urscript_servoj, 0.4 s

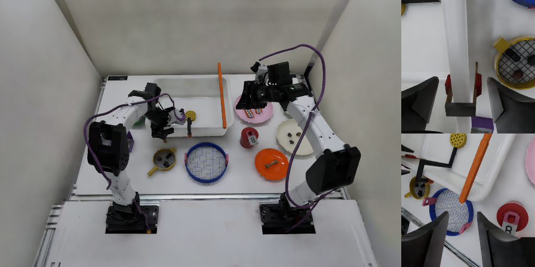R joints 14 88 86 -44 -25 10, 358 -133 255, 51 55 -66, 38 -83 -41, 39. L joints -12 104 80 -57 25 77, 346 188 97, 5 -45 -89, -100 1 -6, 68. Camera -201 36 959, 52 0 -85, -1 -100 0
servoj([0.2475, 1.5373, 1.4970, -0.7751, -0.4341, 0.1741]) # right
rq_move(142) # right
servoj([-0.2098, 1.8135, 1.3888, -0.9941, 0.4336, 1.3432]) # left
rq_move(57) # left

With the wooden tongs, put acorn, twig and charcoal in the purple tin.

servoj([-0.2100, 1.8256, 1.3749, -0.9839, 0.4041, 1.3167]) # left
rq_move(56) # left
